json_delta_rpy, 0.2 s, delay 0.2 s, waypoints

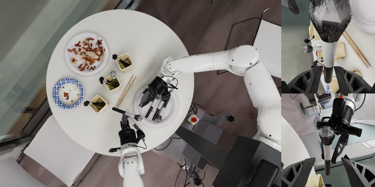R 452 -25 190, 19 98 0, 28 -5 96, 41. L 507 57 181, 58 -65 -49, -30 39 -87, 17. Camera 457 -30 1112, 3 -5 -100, -87 -49 0

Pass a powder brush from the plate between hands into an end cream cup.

{"right": {"position": {"x": 2.6, "y": 16.5, "z": -0.1}, "rotation": {"roll": 0.0, "pitch": 0.4, "yaw": -0.5}, "grip": 0.59}, "left": {"position": {"x": 0.5, "y": -0.6, "z": 0.3}, "rotation": {"roll": 0.1, "pitch": -0.4, "yaw": -0.4}, "grip": 0.00}}
